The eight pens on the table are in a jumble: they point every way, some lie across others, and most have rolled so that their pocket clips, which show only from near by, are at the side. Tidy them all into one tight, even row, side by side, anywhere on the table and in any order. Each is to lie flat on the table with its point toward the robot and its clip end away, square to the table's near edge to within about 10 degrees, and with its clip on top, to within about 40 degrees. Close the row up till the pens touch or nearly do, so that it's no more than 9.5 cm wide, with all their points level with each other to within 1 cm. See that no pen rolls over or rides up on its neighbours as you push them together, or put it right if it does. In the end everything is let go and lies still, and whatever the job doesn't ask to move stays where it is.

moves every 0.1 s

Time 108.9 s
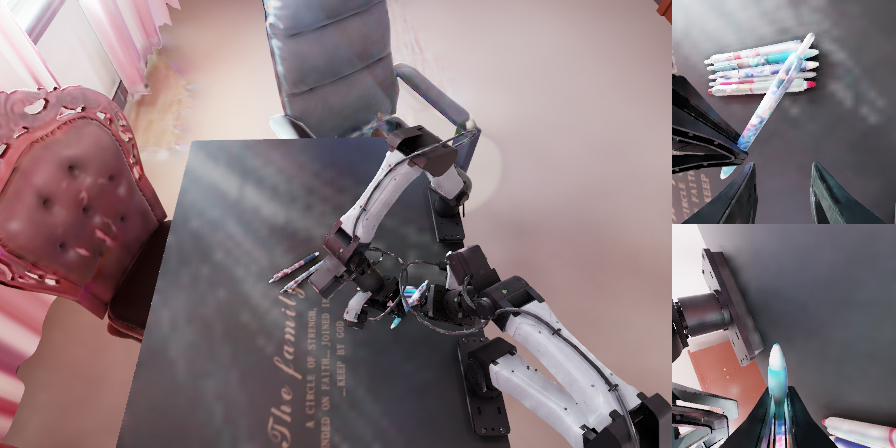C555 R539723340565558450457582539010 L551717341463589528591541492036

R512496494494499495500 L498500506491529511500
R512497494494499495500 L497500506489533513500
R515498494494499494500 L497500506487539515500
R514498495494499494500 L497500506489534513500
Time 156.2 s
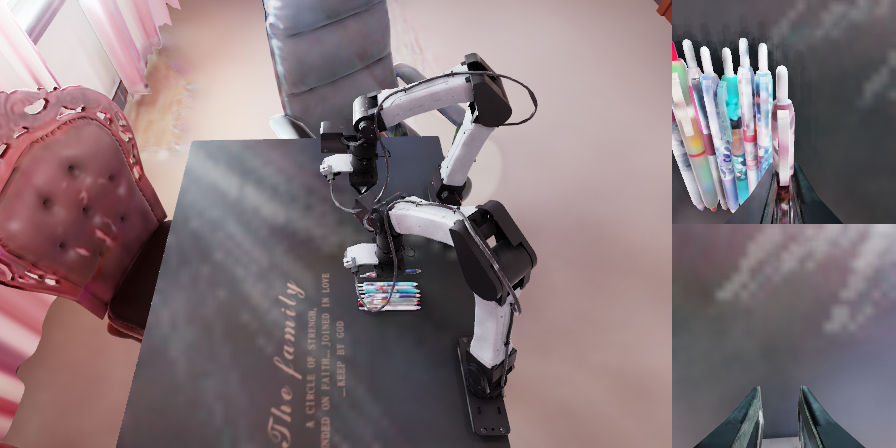C555 R519713424500600504497496600025 L532732370505600498495502600010

R497497495495501499500 L496496504502505503500
R497498496496501499500 L496496504502504503500
R499499497 L496496504502502503500
L497497503502501502500
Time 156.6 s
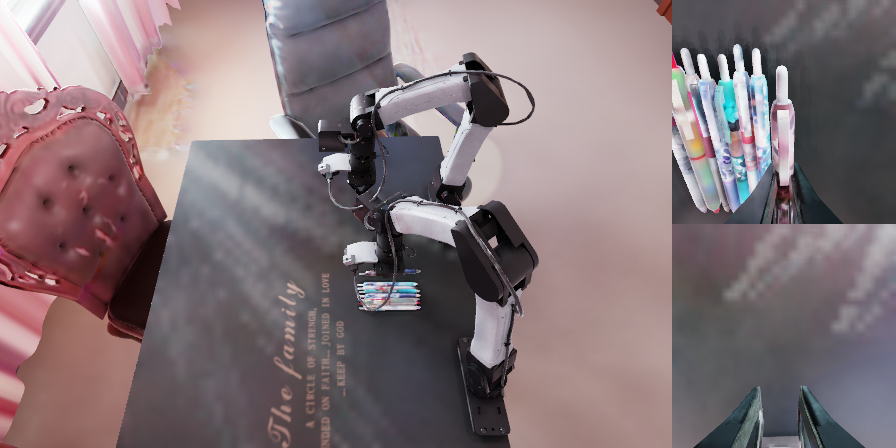C555 R518713423501600500498500600025 L532732370503600499498501600010

L498499502
hold
hold
hold
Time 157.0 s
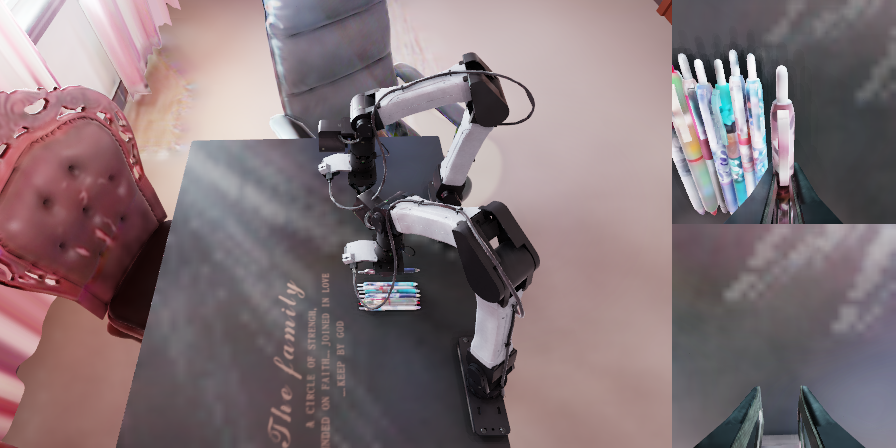C555 R518713422501600500498500600025 L531731371502600500499500600010

hold
L500508499
L500516499
L500516499
L499513500
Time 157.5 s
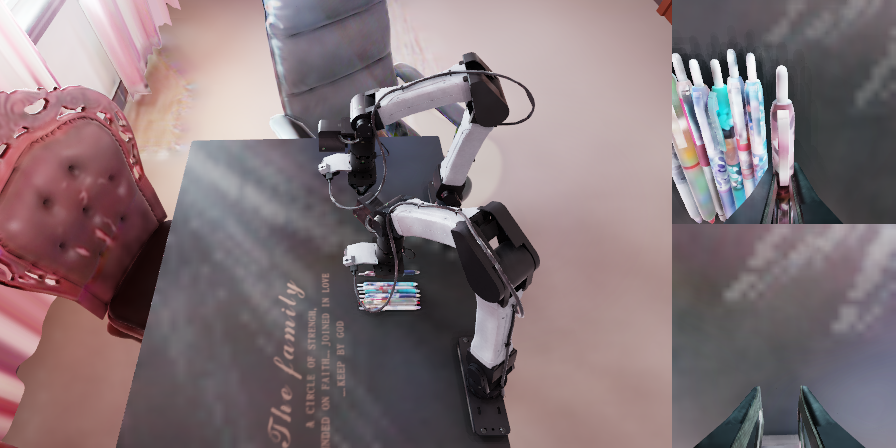C555 R518713422501600500498500600025 L531733371501600501499499600010

L499509500
L500509499
L501509498
L501509497
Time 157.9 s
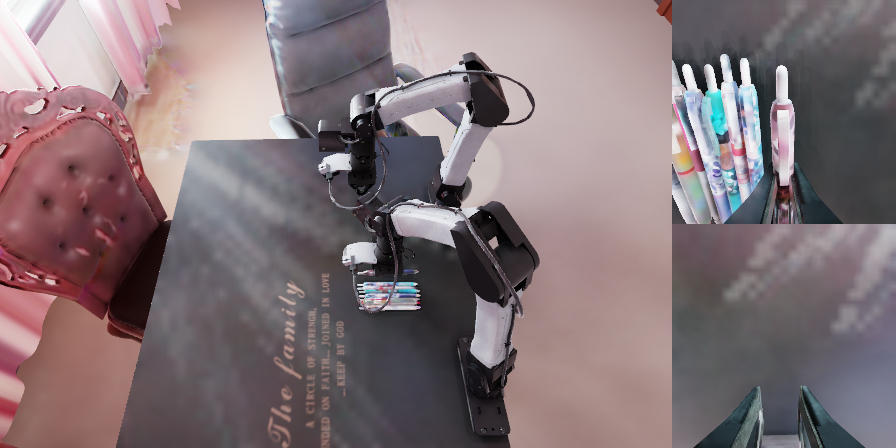C555 R518713422501600500498500600025 L531734371501600502499498600010

L501513497
L501515498
L500512499
L499507500
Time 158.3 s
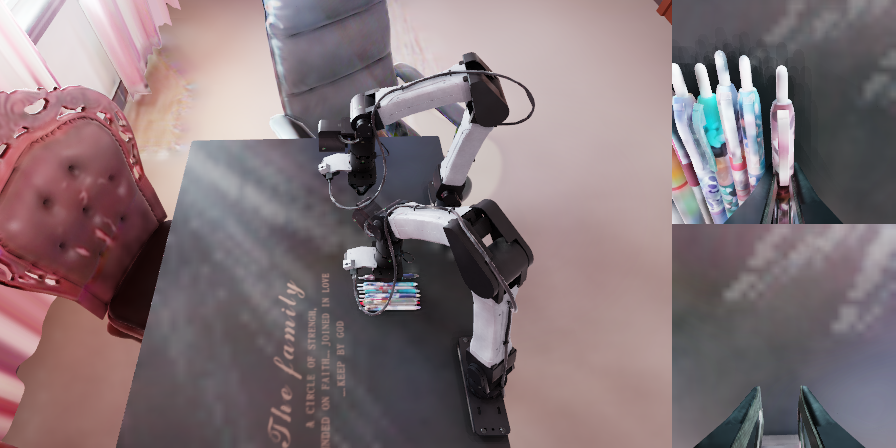C555 R518713422501600500498500600025 L532738370502600499499501600010

L498503501
L499502501
hold
hold
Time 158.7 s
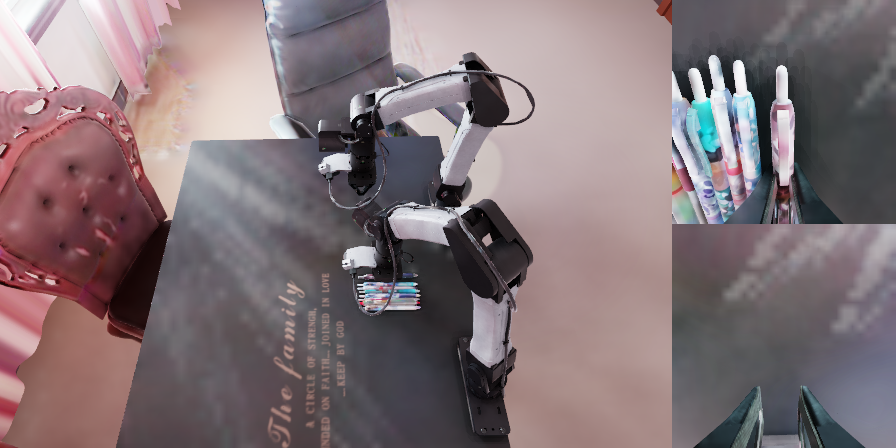C555 R518713422501600500498500600025 L531738371502600500499500600010

L500502499499500499504
L500502499
hold
hold
